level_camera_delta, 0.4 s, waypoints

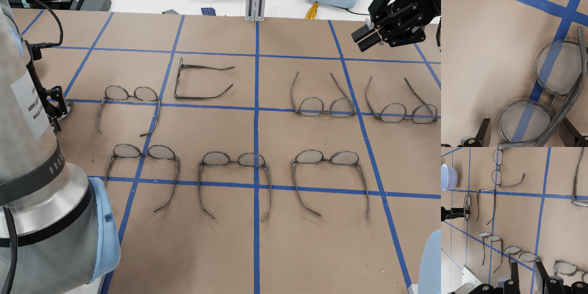R 253 327 582, -74 67 3, 67 74 6, 20. L -396 561 591, -1 100 -1, 95 1 31, 72. Camera 572, 1 72 70, 100 -1 0

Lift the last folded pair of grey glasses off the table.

R500500500500500500499 L500499500500501500460
